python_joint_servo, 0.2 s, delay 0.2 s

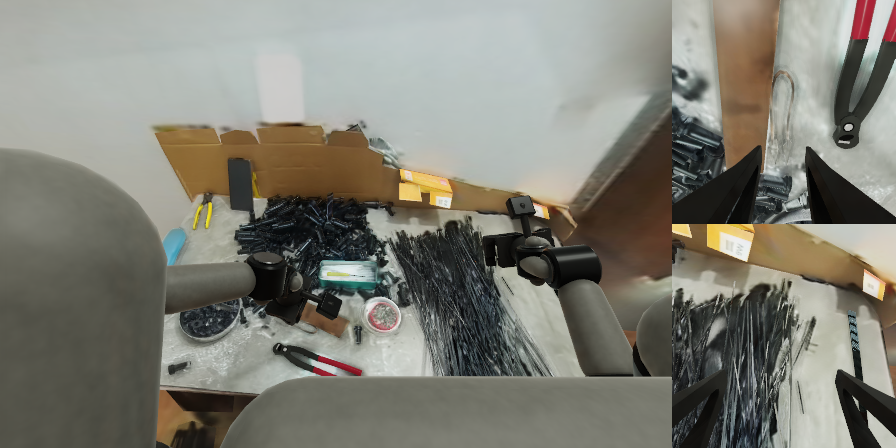R joints 19 28 14 -128 11 56 -6, 519 -345 165, 74 -13 -66, 1 -98 20, 89. L joints -34 47 -73 -104 -29 34 -55, 393 148 56, -1 0 -100, -95 31 0, 35. Torso joints 720. Base. Camera 67 62 700, 69 -1 -72, 0 -100 2
right.servo_j([0.328, 0.494, 0.251, -2.237, 0.187, 0.978, -0.106])
right.gripper.move(0.089)
left.servo_j([-0.598, 0.829, -1.276, -1.823, -0.515, 0.592, -0.967])
left.gripper.move(0.035)
torso.move(0.720)
base.move(0.000, 0.000, 0.000)

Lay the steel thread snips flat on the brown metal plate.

left.servo_j([-0.596, 0.830, -1.276, -1.811, -0.523, 0.575, -0.957])
left.gripper.move(0.032)
base.move(0.000, 0.000, -0.001)
